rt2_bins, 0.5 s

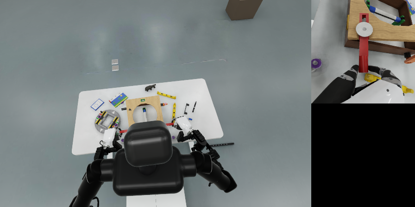R 321 -175 64, 26 63 -73, 91 8 40, 17, tips -3 145 196, -3 166 211, -19 118 166, -41 123 160, -62 131 156. L 292 191 67, 43 -60 -67, 90 20 40, 17, tips 13 122 200, 15 160 215, 27 115 170, 49 119 164, 70 124 158. Camera -108 -35 1151, 49 -3 -87, -8 -100 -1

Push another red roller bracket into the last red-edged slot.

0 128 134 127 128 128 128 255 128 128 128 128 128 128 128 128 128 128 128 128 128 128 128 129 122 128 128 128 128 255 128 128 128 128 128 128 128 128 128 128 128 128 128 128 128
